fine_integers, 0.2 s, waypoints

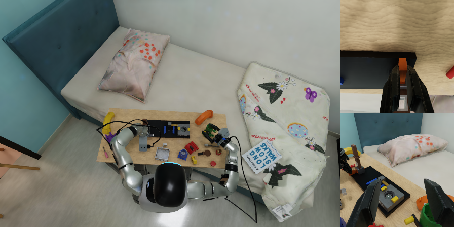R 333 -214 289, 67 74 0, 74 -67 0, 60. L 333 148 132, 24 1 -97, -3 100 0, 9. Camera -105 -14 1226, 48 1 -87, 6 -100 2
33290,-21353,28930,-17240,-7711,-17237,6040,33298,14797,13163,-396,28961,93,949

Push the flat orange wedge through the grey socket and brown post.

33287,-21338,28902,-17233,-7736,-17245,6040,33310,14799,13176,-415,28946,70,0
